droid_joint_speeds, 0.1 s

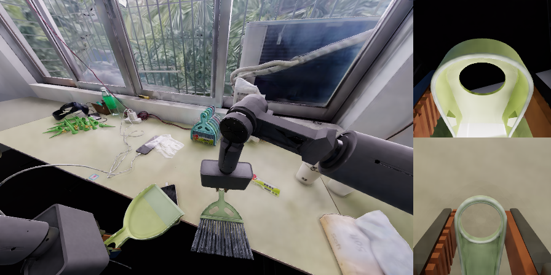R joints 54 107 -36 88 89 58, 586 -56 62, 17 -2 -98, -10 -100 0, 23. L joints -62 40 -117 80 -85 -28, 436 239 64, 16 -15 -98, 64 77 -1, 37. Base. Camera 358 2 458, 81 -1 -59, -1 -100 1

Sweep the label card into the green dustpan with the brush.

[0.00, 0.00, 0.00, 0.00, 0.00, 0.00, 1.00, 0.00, 0.00, 0.00, 0.00, 0.00, 0.00, 1.00, -0.025, -0.042, 0.09]
